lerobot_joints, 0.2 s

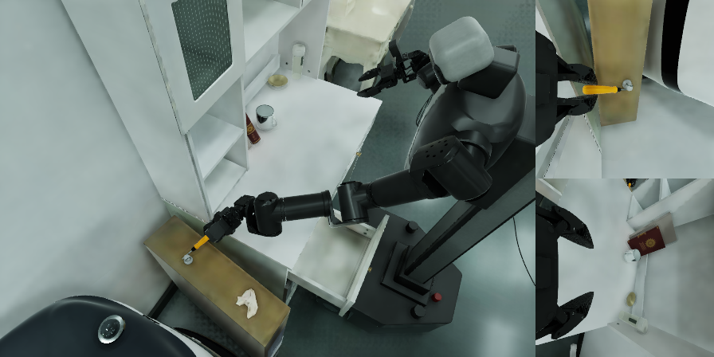R joints 19 -6 -28 -152 17 70 60, 375 -331 216, 78 23 -59, 27 -96 -3, 92. L joints -38 0 43 -59 39 32 40, 606 463 2, 49 30 -82, 87 -22 44, 20. Camera 160 805 1118, 28 -50 -82, -87 -49 0
{"right_j1.pos": 18.9, "right_j2.pos": -6.3, "right_j3.pos": -28.0, "right_j4.pos": -152.4, "right_j5.pos": 17.3, "right_j6.pos": 70.3, "right_j7.pos": 60.1, "right_grip.pos": 100, "left_j1.pos": -37.8, "left_j2.pos": 0.0, "left_j3.pos": 42.7, "left_j4.pos": -58.6, "left_j5.pos": 38.9, "left_j6.pos": 31.5, "left_j7.pos": 40.1, "left_grip.pos": 22}

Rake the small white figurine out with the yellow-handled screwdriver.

{"right_j1.pos": 18.9, "right_j2.pos": -6.3, "right_j3.pos": -28.0, "right_j4.pos": -152.4, "right_j5.pos": 17.3, "right_j6.pos": 70.3, "right_j7.pos": 60.1, "right_grip.pos": 100, "left_j1.pos": -36.5, "left_j2.pos": -0.2, "left_j3.pos": 37.0, "left_j4.pos": -56.9, "left_j5.pos": 45.5, "left_j6.pos": 21.4, "left_j7.pos": 45.2, "left_grip.pos": 0}
